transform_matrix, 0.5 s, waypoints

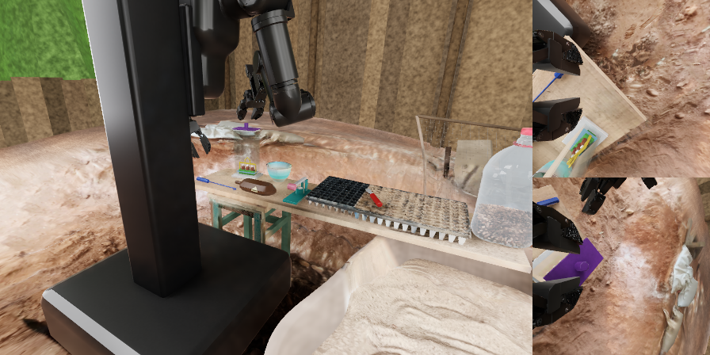R 372 80 291, 49 60 -64, 77 -64 -1, 37. L 283 289 114, 23 -26 -94, 70 -63 34, 35. Camera -701 -649 447, 82 48 -32, 51 -86 0
right matrix: 0.410 0.772 0.486 0.372 0.490 -0.636 0.597 0.080 0.769 -0.007 -0.639 0.291; gripper: 0.037
left matrix: 0.681 0.696 0.226 0.283 0.731 -0.631 -0.259 0.289 -0.038 0.342 -0.939 0.114; gripper: 0.035

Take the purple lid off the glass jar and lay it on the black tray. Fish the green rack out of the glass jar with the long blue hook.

right matrix: 0.407 0.767 0.496 0.377 0.491 -0.642 0.589 0.077 0.770 0.004 -0.638 0.291; gripper: 0.036
left matrix: 0.442 0.895 0.062 0.257 0.833 -0.384 -0.398 0.273 -0.333 0.228 -0.915 0.087; gripper: 0.034
